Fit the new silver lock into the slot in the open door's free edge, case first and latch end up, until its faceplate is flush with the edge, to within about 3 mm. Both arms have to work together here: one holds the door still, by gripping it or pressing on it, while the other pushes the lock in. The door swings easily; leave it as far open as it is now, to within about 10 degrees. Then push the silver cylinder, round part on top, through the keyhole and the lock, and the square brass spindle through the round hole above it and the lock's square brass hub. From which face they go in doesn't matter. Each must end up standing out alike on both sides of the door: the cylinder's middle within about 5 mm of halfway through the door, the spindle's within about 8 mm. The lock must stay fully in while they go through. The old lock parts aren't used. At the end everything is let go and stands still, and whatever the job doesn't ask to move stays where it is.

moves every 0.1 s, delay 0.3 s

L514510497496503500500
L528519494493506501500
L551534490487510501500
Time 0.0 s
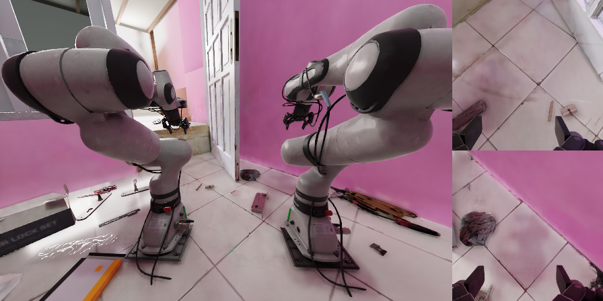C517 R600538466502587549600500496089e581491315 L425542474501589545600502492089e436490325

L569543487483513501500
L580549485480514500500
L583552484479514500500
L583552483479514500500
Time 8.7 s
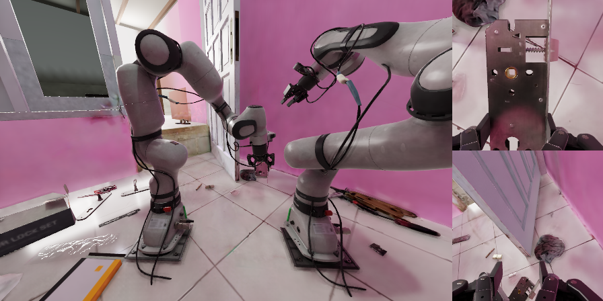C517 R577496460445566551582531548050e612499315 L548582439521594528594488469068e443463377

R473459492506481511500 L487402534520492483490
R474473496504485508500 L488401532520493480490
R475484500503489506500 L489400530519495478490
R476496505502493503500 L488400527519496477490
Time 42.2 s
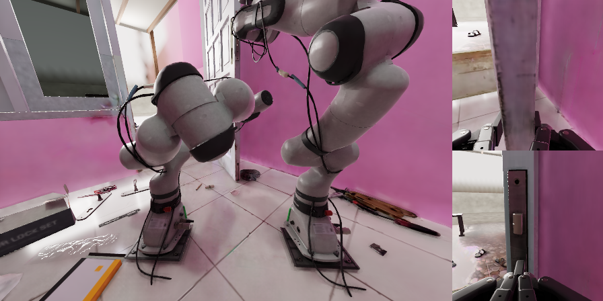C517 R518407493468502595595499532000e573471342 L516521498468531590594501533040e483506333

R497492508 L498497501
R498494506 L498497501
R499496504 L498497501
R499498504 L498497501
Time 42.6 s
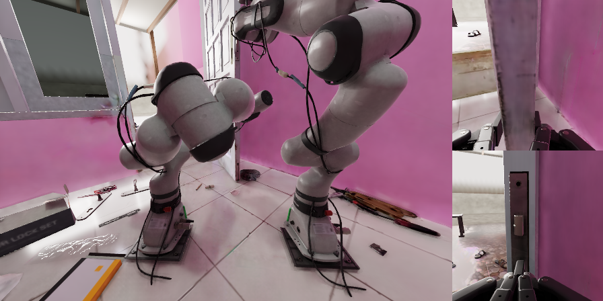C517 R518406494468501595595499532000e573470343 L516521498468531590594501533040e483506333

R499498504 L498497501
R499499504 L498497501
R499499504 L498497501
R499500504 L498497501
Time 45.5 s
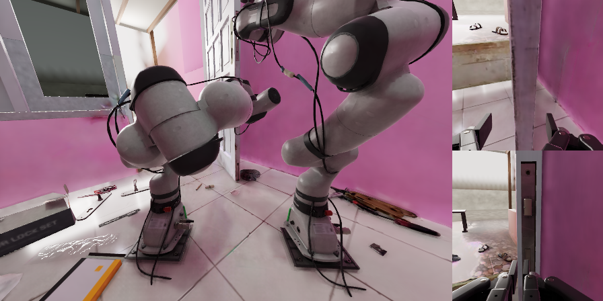C517 R518419484466508594594499535020e577476333 L517524481468536588593495536069e473510323

R496610492481494501515 L433524485497482471500
R496608491482494502523 L435525484498482471492
R496606492482494502518 L436526484498482471500
R497604492484495501521 L440528485497482472492
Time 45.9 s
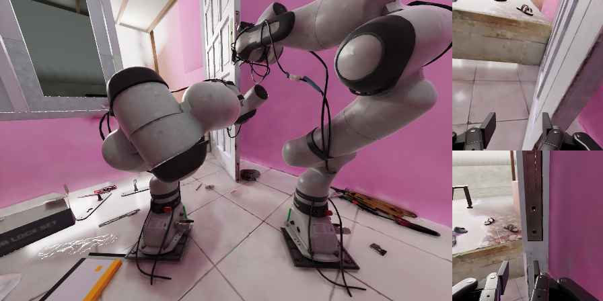C517 R514451487462526589592505538039e582477330 L499532477466549580581473552057e466511319

R498603493485495500512 L444530486496482473495
R502603492487497499517 L451533488494483474492
R505603491489498498509 L457537490493483475500
R510603489491499496506 L464541492492481477495
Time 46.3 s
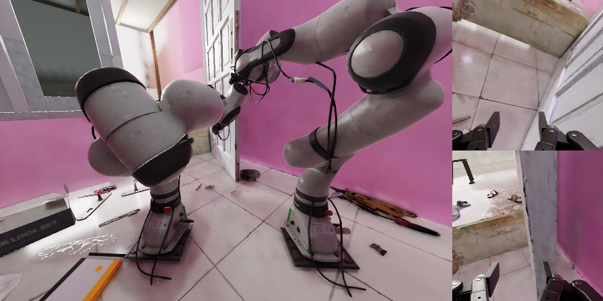C517 R512481487459541581591511540066e586476332 L482541473469563571561456566048e459511316

R513603486492500494500 L470545494491478480500
R516602483494502492500 L479550497489478482500
R520602482495503491500 L485552501487478483500
R523600482496504491500 L492557506484478485500e533453543
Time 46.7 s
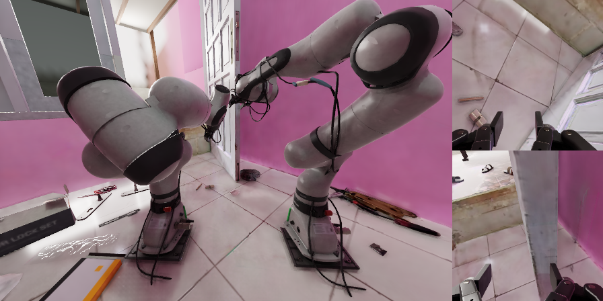C517 R513511487461552576591511539075e587474336 L470552471474575561537450578043e457509316

R526599483497505491500 L498562509482478486500e538445557
R522581494497505493500 L506566512481478487500
R517565504498505495500 L514566516480479488500
R508539519498504498500 L521567519479480487500
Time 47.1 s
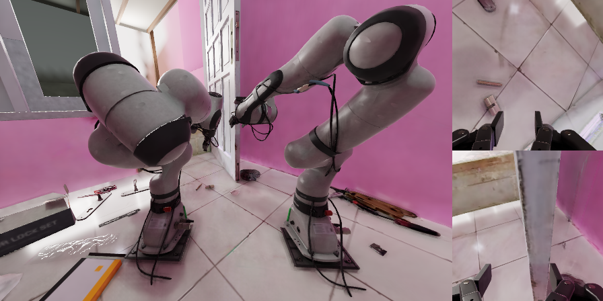C517 R516540484469559575593503537075e583471341 L465569470477587544512458590043e462500324

R500522530498503499500 L525569521479480486500
R496510534 L527569521480480486500
R493504534 L528569521480481485500
R494503528 L527565519484484486500
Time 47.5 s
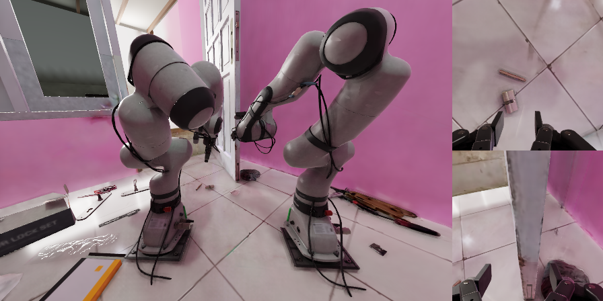C517 R519556487474561575594499534075e576466352 L466588471478595521491476597043e472486346

R496503522 L525560517488487488500e485473611
R499503515 L522549515493492491500e487486585
R501503509 L518540513497495494500
R503502504 L513529512500497496500
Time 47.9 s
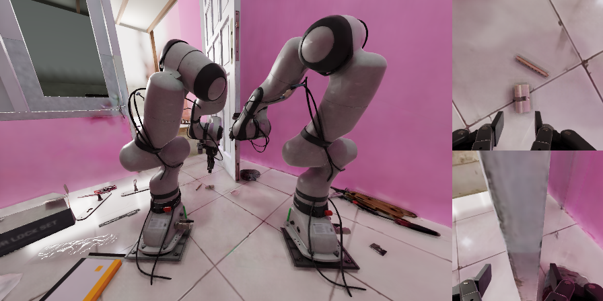C517 R516556496474562574595501532075e571464363 L470610474486599500473496596043e476475376

R504502500 L509522511502498498500
R505501498501499498460 L506515511
R506501497501499498460 L505510511
R507501496501500497460 L503505512
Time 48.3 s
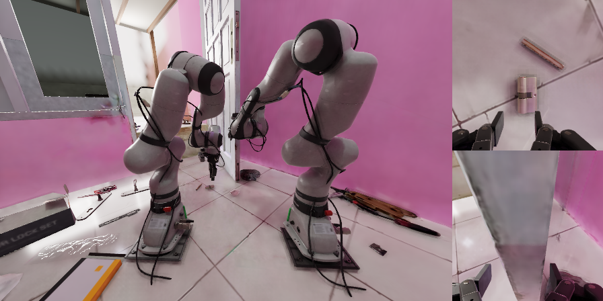C517 R514556499474562574595502532075e570463367 L473621474491599495469502595043e474473393

R507502496501500497460 L501501513
R507502496501500498460e501500496 L500499514503501501500
R504501495500500498460e502500496 L500498514503501501500
R504501495500500499461 L501498513503501501500
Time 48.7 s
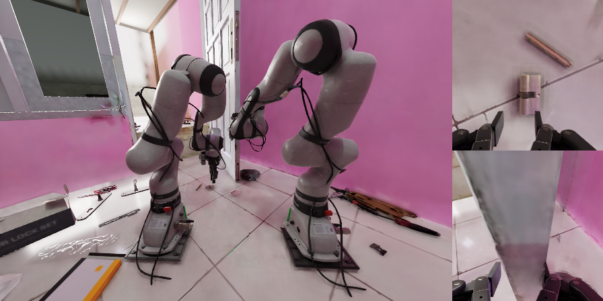C517 R515556500474562574595501532044e570463368 L474624474492600494468503595043e475474396

R503501494500500499461 L500498513503501501500
R503501494500500499461 L500499511
R503501494 L499500508
R503501494 L499500504
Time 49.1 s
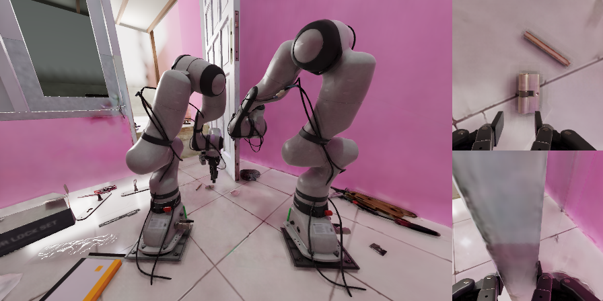C517 R515557500474562575595500532039e570463368 L475624475493600495468502595043e476474396

R503501494 L499500502
R503501494
R503501494
R503501494 L500504499
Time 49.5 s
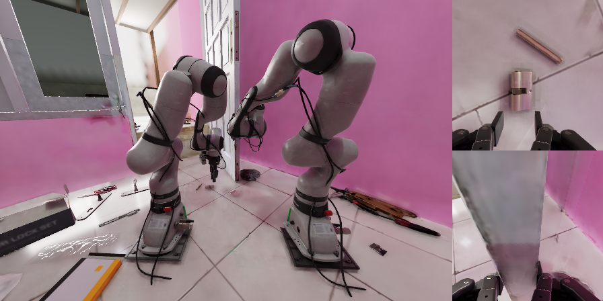C517 R515557500474562575595500532039e570463368 L475624477491600497469500595043e476475397

R503501494 L500508499
R503501494 L500510499
R503501494 L499511500
R503501494 L499512501
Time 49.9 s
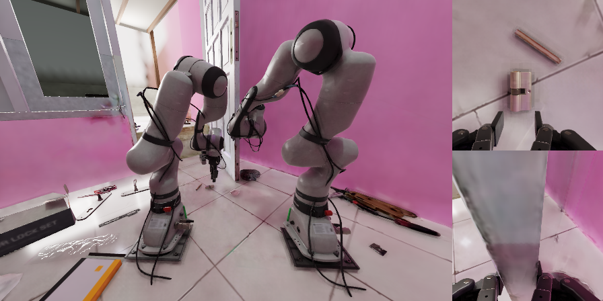C517 R515557500474562575595500532039e570463368 L475625477491600497469500595043e477476397

R503501494 L500511502
R503501494 L500511502
R503501494 L501511502
R503501494 L501510503
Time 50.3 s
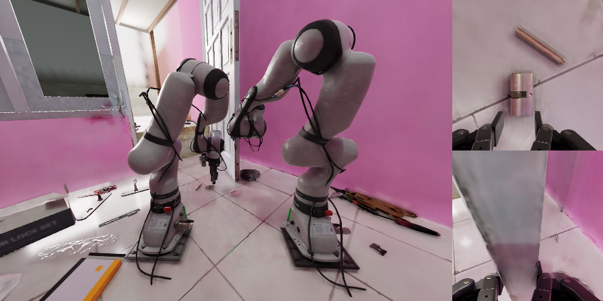C517 R515557500474562575595500532039e570463368 L474628477491600497469500595043e479477399

R503501494 L501510503
R503501494 L501509503
R503501494e503500495 L502506503e503504506
R503501494 L502506503
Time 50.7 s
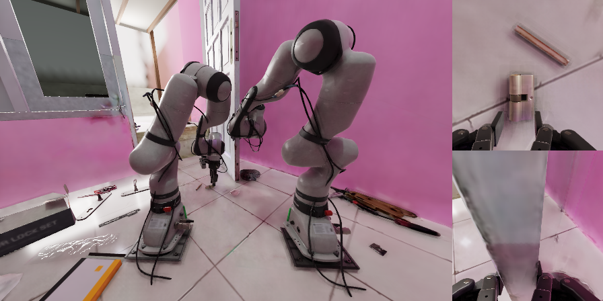C517 R515557500474562575595500532039e570463368 L474632476491600496469501595043e481479401

R503501494 L503504503
R503501494e502500494 L503502503e497499506
R503501494 L502502504
R503501494 L502501504
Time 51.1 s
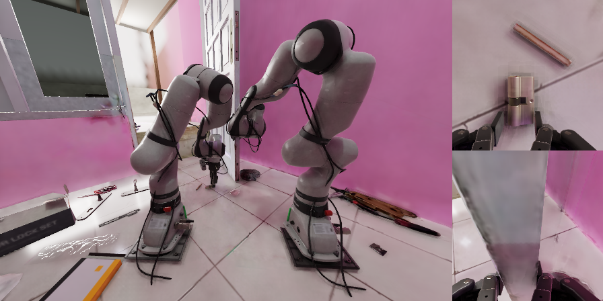C517 R515557500475562575595500532039e570463369 L474634476491599496469501595043e482480403

R503501494 L503500503
R503501494 L503499503
R503501494 L503498503
R503501494 L503498503
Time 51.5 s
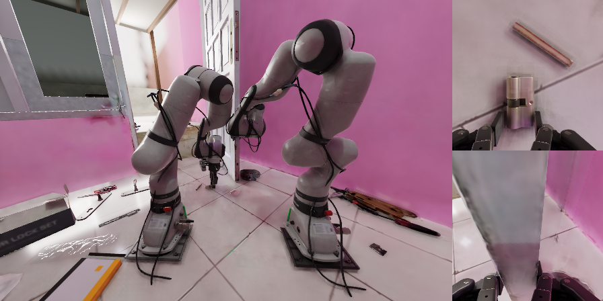C517 R515557500475562575595500532039e570463369 L473635476491599496469501595043e483481404

R503501494 L503498503
R503501494 L503498502
R503501494 L502498501
R503501494
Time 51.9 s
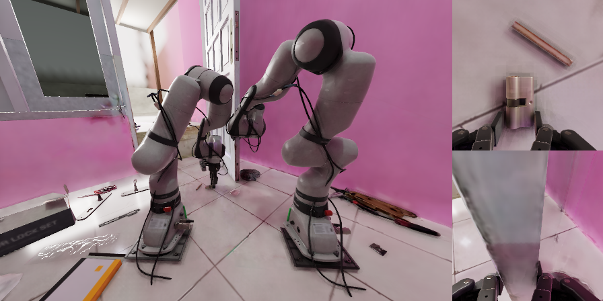C517 R515557500475562575595500532039e570463369 L474635477491600497469500595043e483481404

R503501494
R503501494
R503501494 L501499499500500499493
R503501494 L501499499500500499493
R503501494 L501499499500500499495
R503501494
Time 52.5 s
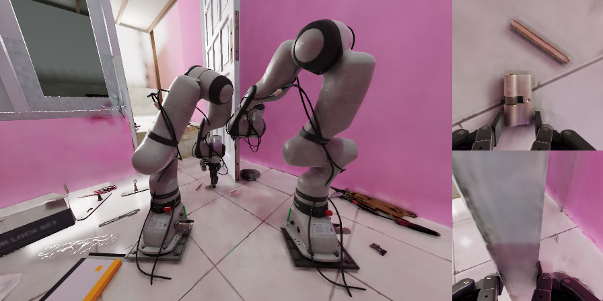C517 R515557500475562575595500532039e570463369 L474635477491600497469500595041e482481404

R503501494
R503501494
R503501494
R503501494
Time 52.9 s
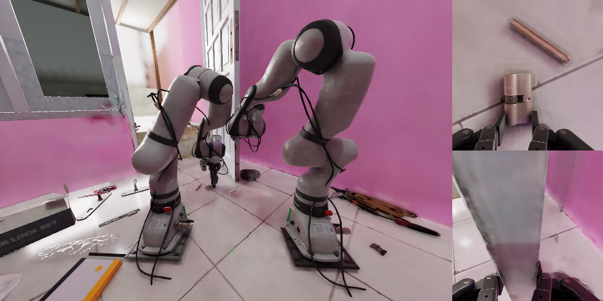C517 R515557500475562575595500532039e570463369 L474635478491600497469500595035e482481404

R503501494 L499501498
R503501494 L499501498
R503501494 L499500499500500500494
R503501494 L499500499500500500494
R503501494 L499500500500500500495
R503501494
R503501494
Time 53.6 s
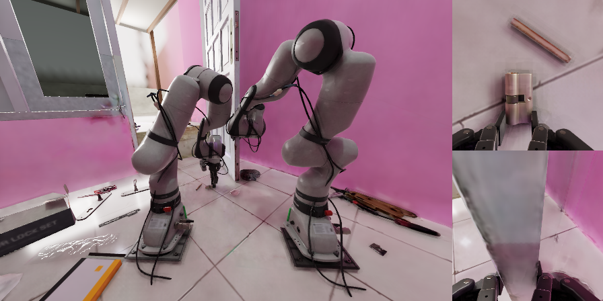C517 R515557500475562575595500532039e570463369 L474635477492600497469500595033e482480404

R503501494
R503501494
R503501494
R503501494
R503501494
R503501494 L500500500500500500467
R503501494
R503501494
R503501494
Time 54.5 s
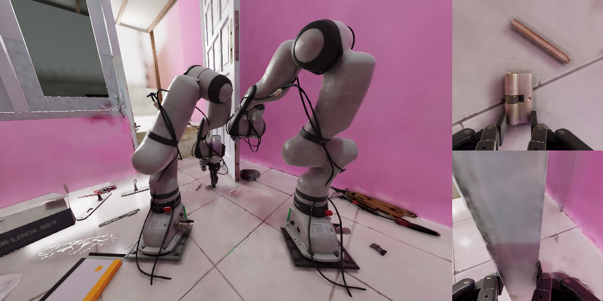C517 R515557500475562575595500532039e570463369 L474635477492600497469500595033e482480404

R503501494
R503501494
R503501494
R503501494
R503501494
R503501494 L500489500
R503501494 L500477500
R503501494 L498459500
R503501494 L498444498499501501490
R503501494 L487439499497506501490e456468466
R503501494 L474439501496510502490e458472468
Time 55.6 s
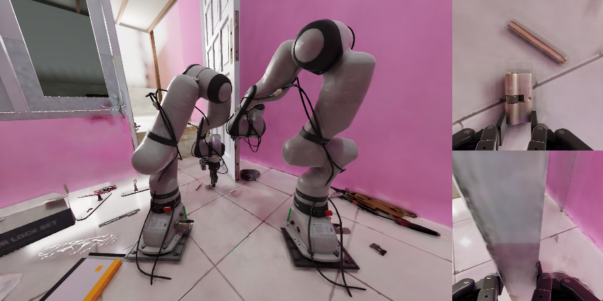C517 R515557500475562575595500532039e570463369 L473631479491600499470498595033e479478402

R503501494 L455443507495516503490
R503501494 L441445513495522505490
R503501494 L434445517495526507490
R503501494 L432443520496528509490
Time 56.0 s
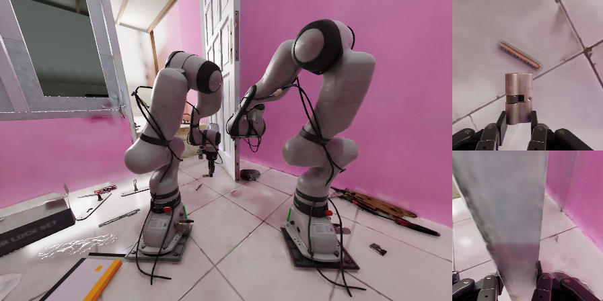C517 R515557500475562575595500532039e570463369 L467612483490599500480498598033e469471394

R503501494 L440437520497529511490
R503501494 L446430520498530514490
R503501494 L458422516498531517490
R503501494 L466416512497531521490
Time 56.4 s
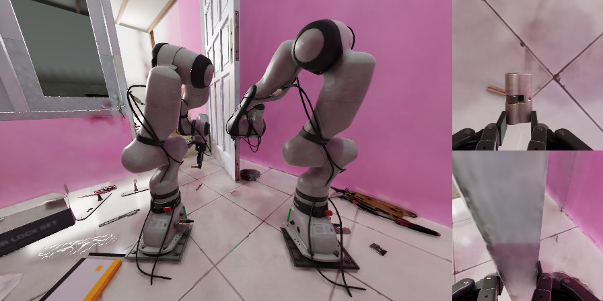C517 R515557500475562575595500532039e570463369 L446599489487599500507501600033e463468390

R503501494 L478410507497531524490
R503501494 L487406503497531526490
R503501494 L498401497498532529490
R503501494 L506397492498532531490
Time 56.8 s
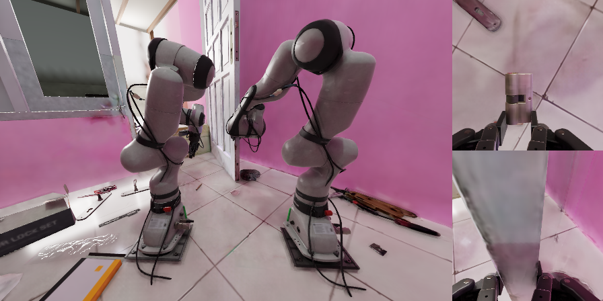C517 R515557500475562575595500532039e570463369 L435581495474597504538506592033e466469383

R503501494 L513393488499532533490
R503501494 L517391485500531534490
R503501494 L519390483501531534490
R503501494 L519390482501530533490
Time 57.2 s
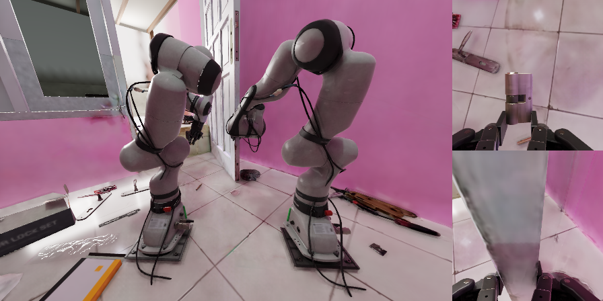C517 R515557500475562575595500532039e570463369 L437557497454588515565522573033e472474369

R503501494 L518390482501530533490
R503501494 L518391482500530532490
R503501494 L518392482500530532490
R503501494 L519392481500529531490
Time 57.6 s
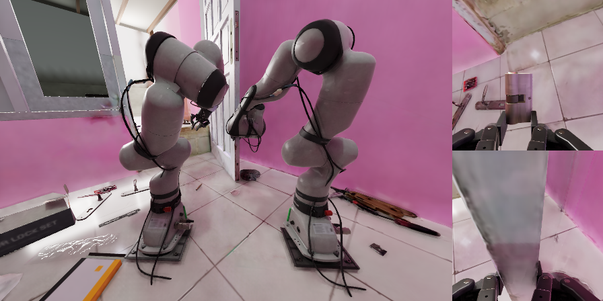C517 R515557500475562575595500532039e570463369 L446529495438570535577544546033e474482352

R503501494 L520393482501530531490
R503501494 L521393484502531530490
R503501494 L522395485502531530490
R503501494 L522396484501531529490
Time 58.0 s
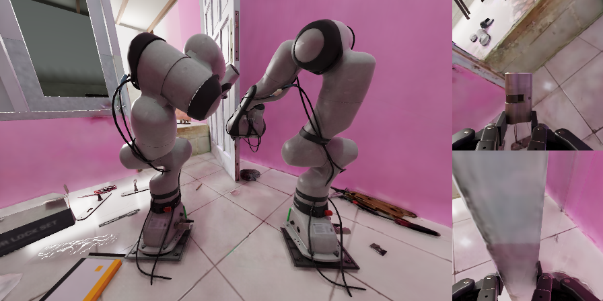C517 R515557500475562575595500532039e570463369 L454502493435551556570568519033e470487340

R503501494 L522396485501531529490
R503501494 L522397485501532529490
R503501494 L522398486501532528490
R503501494 L522400486500531528490
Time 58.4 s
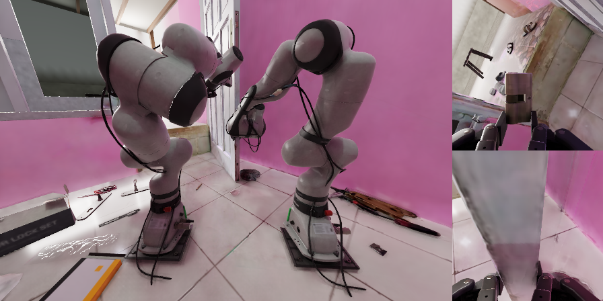C517 R515557500475562575595500532039e570463369 L463474491446533577549587497033e461489332

R503501494 L522406493500527524490
R503501494 L523412501500522520490
R503501494 L520426512500514512490
R503501494 L518438520500508507490
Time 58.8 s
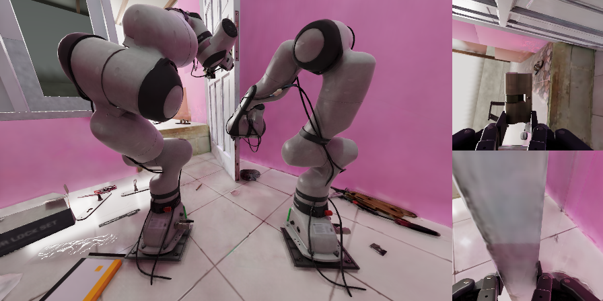C517 R515557500475562575595500532039e570463369 L471447486467521592519597485033e450487330

R503501494 L514450522500503503490
R503501494 L510457520
R503501494 L505464513
R503501494 L500469507501497500490
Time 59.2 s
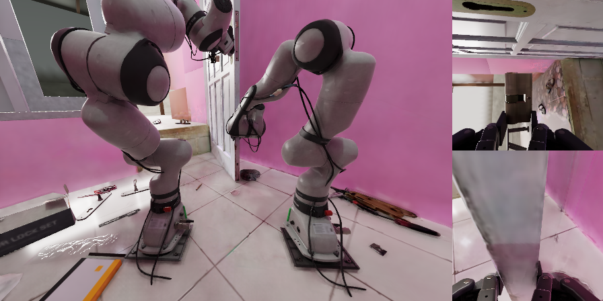C517 R515557500475562575595500532039e570463369 L479432490478519596506598482033e444481335

R503501494 L495474501502496501490
R503501494 L491478497502495501490
R503501494 L489481495502495501490
R503501494 L488482494502495500490
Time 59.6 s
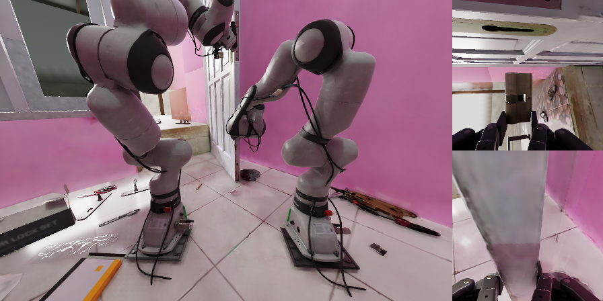C517 R515557500475562575595500532039e570463369 L483427495481519596505598481033e444476342

R503501494 L488483493502495500490
R503501494 L488483494502495500490
R503501494 L490485495502496500490
R503501494 L493490497501497499490
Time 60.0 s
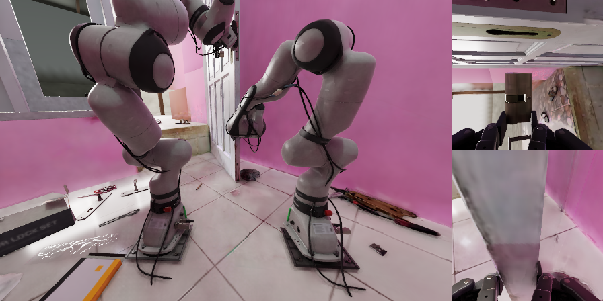C517 R515557500475562575595500532039e570463369 L483426495480519596505598482033e444475342

R503501494 L496496499
R503501494 L498500501
R503501494 L499502502
R503501494 L500502502
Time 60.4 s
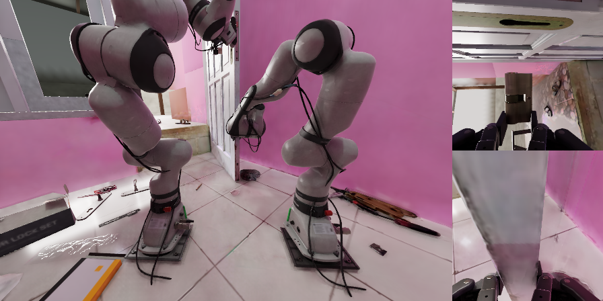C517 R515557500475562575595500532039e570463369 L480422493477517596504598483033e444475343

R503501494 L504501502
R503501494 L508500502
R503501494 L511499502
R503501494 L514499503
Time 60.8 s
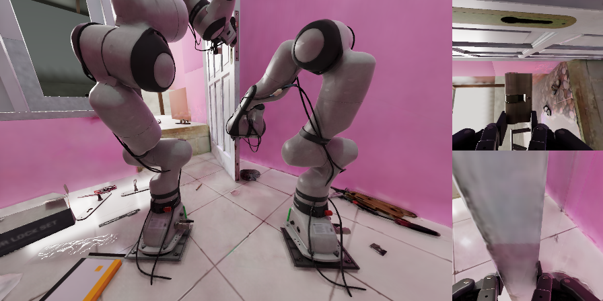C517 R515557500475562575595500532039e570463369 L480422494476518595506598483033e444475343

R503501494 L515499504
R503501494 L515499504500501500490
R503501494 L515499504
R503501494 L515499504
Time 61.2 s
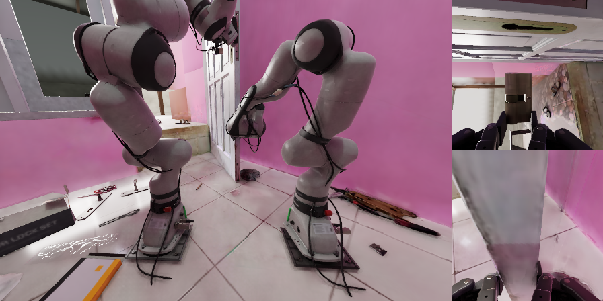C517 R515557500475562575595500532039e570463369 L483422495477518596506598483033e445474345

R503501494 L514499504
R503501494 L514499504
R503501494 L514499504
R503501494 L514499504
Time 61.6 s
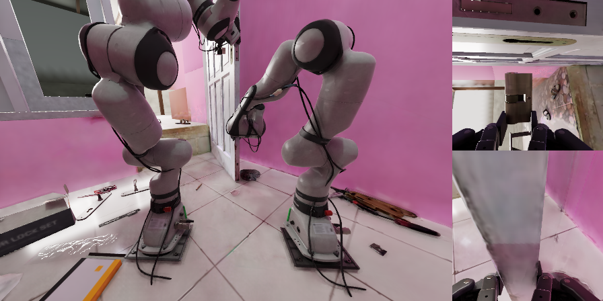C517 R515557500475562575595500532039e570463369 L486422496478518596506598483033e446473347

R503501494 L511499503
R503501494 L510499502
R503501494 L510499502
R503501494 L511499502
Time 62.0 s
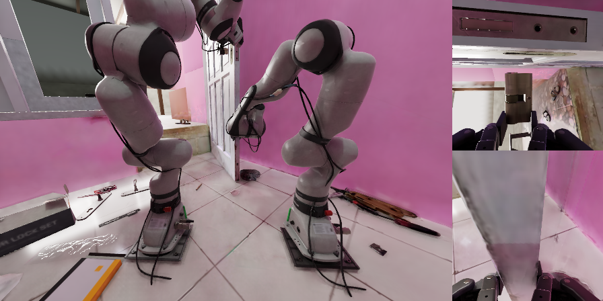C517 R515557500475562575595500532039e570463369 L490422497478518596506598483033e447472348

R503501494 L511499501
R503501494 L510499501
R503501494 L507500501
R503501494 L505500500
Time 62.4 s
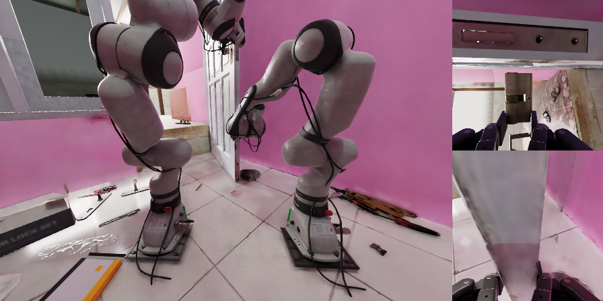C517 R515557500475562575595500532039e570463369 L492422498478518596506598483033e448472350

R503501494 L504500500
R503501494 L503500499
R503501494 L503500499
R503501494 L503500499
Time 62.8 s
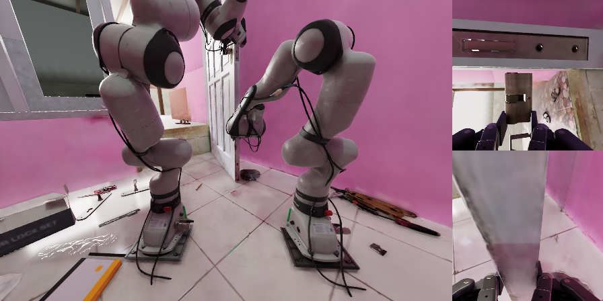C517 R515557500475562575595500532039e570463369 L493421499478518596506598483033e449472351

R502501494 L503501499
R503501494 L502501499
R503501494
R503501494
R503501494
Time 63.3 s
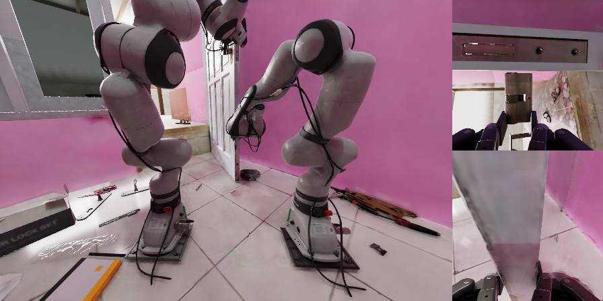C517 R515557500475562575595500532039e570463369 L494422498478518596506598483033e449472351

R503501494 L501499499
R503501494 L502500500
R503501494 L504500500
R503501494 L505500501
R503501494 L507500502
R503501494 L508500503
R503501494 L508500504
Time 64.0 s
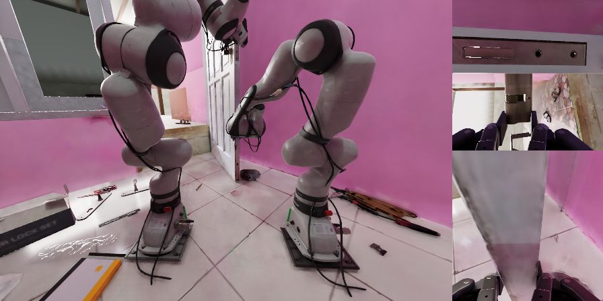C517 R515557500475562575595500532039e570463369 L495421498478518596506598483033e450472351

R503501494 L507500504
R502501494 L505500504
R503501494 L503499503
R503501494 L502499502
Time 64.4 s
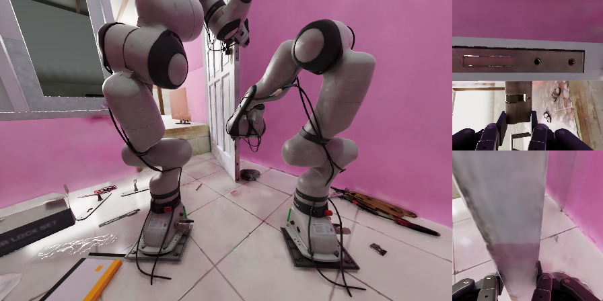C517 R515557500475562575595500532039e570463369 L497422499478518596506598483033e451471352

R503501494 L501499502
R503501494
R503501494
R502501494
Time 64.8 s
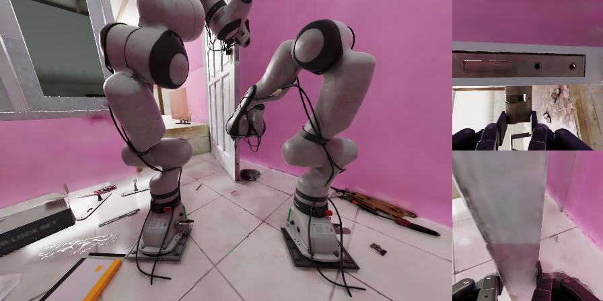C517 R515557500475562575595500532039e570463369 L497421499478518596506598483033e451471352

R503501494
R503501494 L501501499
R503501494 L502501499
R502501494 L502501499
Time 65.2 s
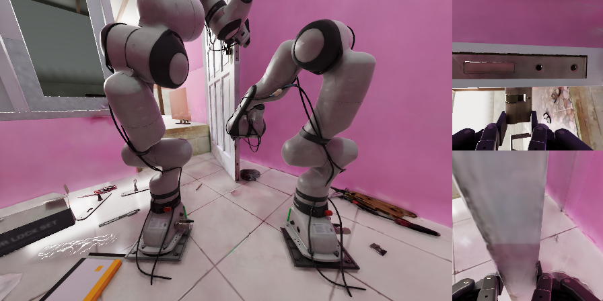C517 R515557500475562575595500532039e570463369 L497421499478518596506598483033e451471353

R502501494 L502501499
R503501494
R503501494
R502501494
R503501494
R503501494
R503501494
R503501494
